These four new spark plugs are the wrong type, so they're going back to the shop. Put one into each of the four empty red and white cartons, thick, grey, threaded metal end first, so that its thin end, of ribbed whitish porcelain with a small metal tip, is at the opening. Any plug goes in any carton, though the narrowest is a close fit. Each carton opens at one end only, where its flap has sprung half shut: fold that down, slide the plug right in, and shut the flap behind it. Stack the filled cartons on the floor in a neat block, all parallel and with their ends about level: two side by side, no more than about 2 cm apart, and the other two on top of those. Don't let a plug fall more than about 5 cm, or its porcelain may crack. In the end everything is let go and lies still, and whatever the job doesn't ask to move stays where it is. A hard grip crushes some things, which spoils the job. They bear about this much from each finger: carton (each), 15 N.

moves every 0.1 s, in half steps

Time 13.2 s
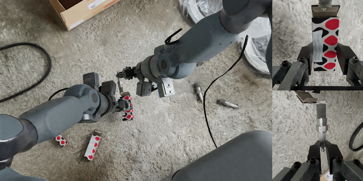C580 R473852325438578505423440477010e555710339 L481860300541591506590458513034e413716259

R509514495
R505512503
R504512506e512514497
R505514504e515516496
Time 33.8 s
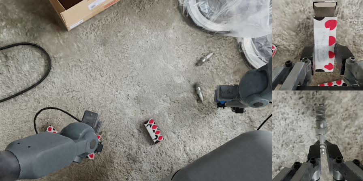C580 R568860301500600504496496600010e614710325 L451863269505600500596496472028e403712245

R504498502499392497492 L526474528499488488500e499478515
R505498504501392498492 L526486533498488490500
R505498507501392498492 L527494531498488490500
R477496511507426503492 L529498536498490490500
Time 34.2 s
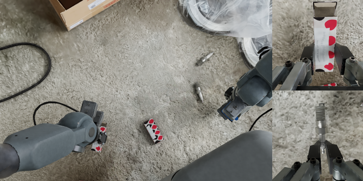C580 R568860301497600503429496571010e600706335 L457861275512599499597488480028e403710248

R448494521513460511492 L531500533498488490500
R430492522511476514492 L526500528498490490500
R428492521507480512492 L520500523499492493500
R423492525507482512492 L517500519499492493500e511498519
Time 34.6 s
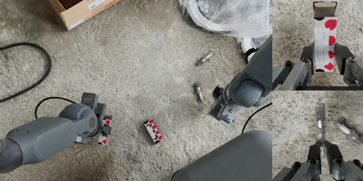C580 R555859304488599508418485556010e592706337 L463860280519598499597481487028e405712250

R444494520507486508492 L515500514500494496500e510494520
R445494522506486510492 L508500515499496497500
R433494523506484512492 L512502517500494496500
R424492528507484512492 L516500521499494493500
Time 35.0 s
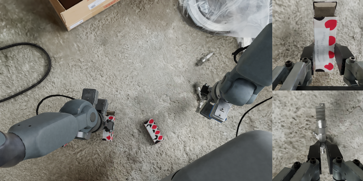C580 R544858307480598510414478546010e586706339 L466860284522598499597478491028e407712252

R445494522507488508492 L514500513500494496500
R442494523506488510492 L513500515500494496500
R432494525506484512492 L517502515499494493500e509502513
R421492531506482514492 L519500520499492493500e510500516
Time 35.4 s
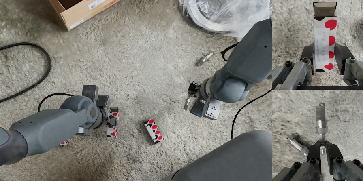C580 R532857309472596510412470536010e580706340 L469860287527596500596473496028e408712254

R441492525506488510492 L510500516
R444492524505488509492 L508500515502496496500
R431492523504484511492 L515500519501494494500
R421492531506482514492 L519502520499492493500
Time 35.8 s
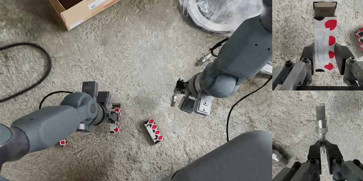C580 R520856312464593509411463526010e574706341 L472860290530595501595470499028e409713255

R443492526506488512492 L515502514500494496500
R444492524504488511492 L514500513500494496500
R433492523503484512492 L519500516501494494500e508502511
R419490530505482513492 L521500521501492494500e510502511
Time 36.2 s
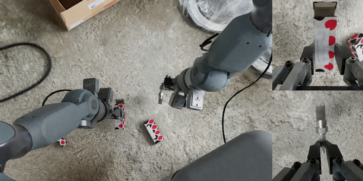C580 R508855315456590506412456516010e569706341 L476860293534594503594466504028e410714256

R442492528505488509492e489502499 L511500514500496496500
R440492527504488511492e492504498 L509502513500494496500
R438494523501486512492 L516502517501494494500
R423492527502484514492 L522500519499492493500
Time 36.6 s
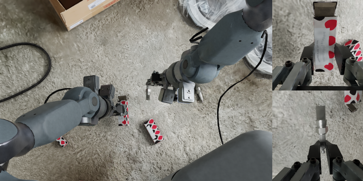C580 R496854318449586501414449507010e565706341 L478860297537593504593463507028e411715257

R441492525502490510492 L513500515500494496500
R442494523502488510492 L510500511500494496500
R439494517501486512492 L512500508501494494500
R434492522503486512492 L511500510501494494500
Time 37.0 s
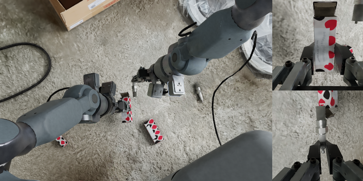C580 R485853321443582496418443499010e560707340 L481860299540591505591459511028e412717257

R447494519502490510492 L507500508500494496500
R462496515501494507492 L502502505
R471498504 Le503494508
R475500497 Le503492508
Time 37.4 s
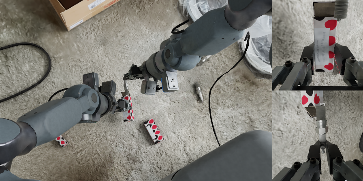C580 R478853322440580494420440495010e557709339 L482860300542591506590458513028e413717257

R475498492e500512496
R479500497e504512497
R483498498
R485500499
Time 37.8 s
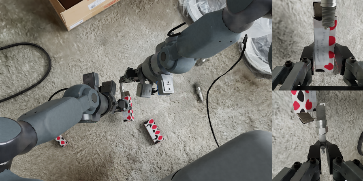C580 R475853320440580494420440495010e557711339 L482860300541591506590458513028e413717258

R481498498
R483500498
R488498501
R494498504
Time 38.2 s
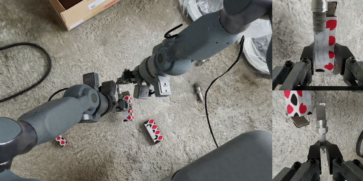C580 R473853319440580494420440495010e556711338 L482860300542591506590458513028e413717258

R496498505
R496498505
R496498505
R496498503
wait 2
R501498507504496500492
R500496513509492500492
R504496515509492500492
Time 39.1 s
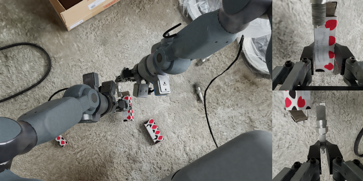C580 R472853321440580496421440491009e555710339 L481860300541591506590458513028e413717258

R506496512509494500492
R506496512511492501492
R505498507508492502492e511500501
R504500506513492502492e511506501
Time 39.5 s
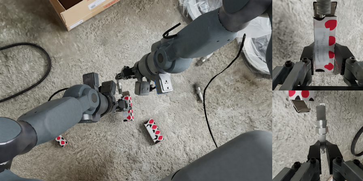C580 R473852324440580498422440482009e555709339 L481860300541591506590458513028e413717258

R506506505517492502492
R506510496510494503492
R510514494
R511514501
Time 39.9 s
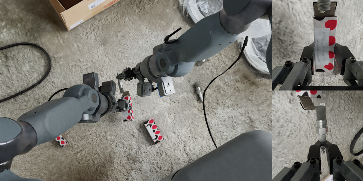C580 R473853324439579501423441476009e555711338 L481860300541591506590458513028e413717258

R508514506
R509516504
R510516503
R508512502e515514496
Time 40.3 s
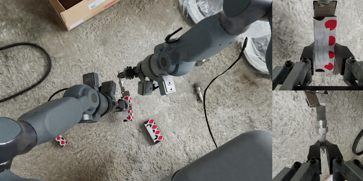C580 R474856326438579502423441476009e556713338 L481860300541591506590458513028e413717258

R509514500498500499492e517516497
R511516501495504497492
R511516501495504497492
R510516503494504499492
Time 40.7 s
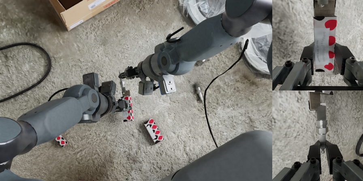C580 R475858326439579500422441479009e557715337 L481860300541591506590458513028e413717258

R510516503494502499492
R512516503494502499492
R506506501490506497492
R503498499486508498492
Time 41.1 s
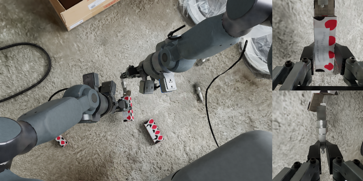C580 R476860325440580497421440485010e558717337 L481860300542591506590458513028e413717258

R500492496491504500492e517502502
R498492499e514500502
R502496492
R502498486
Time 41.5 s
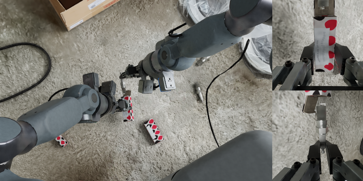C580 R476858325440580496421440487010e560716337 L482860300542591506590458513028e413717258

R503500488
R504502487
R505502485
R507504481
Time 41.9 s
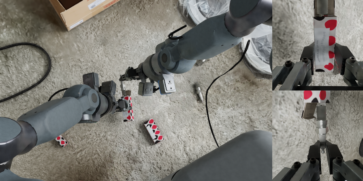C580 R475858323439580496421440487010e560717337 L482860300542591506590458513028e413717258

R508504484
R510504480
R509506476
R509508471
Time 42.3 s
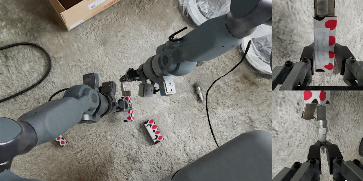C580 R476858322439579497421439487010e560717337 L482860299542591506590458513028e413717258

R509508471
R509506467 L500498504
R509506462 L499498506
R500500500500500500491 L499498506
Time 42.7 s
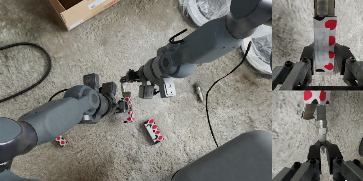C580 R476858322439579499421440487010e561717337 L482861299541591505590458513028e413717258

R500500500 L499498506
L498498508
R503502493
R503502493
R503502490
R501500503
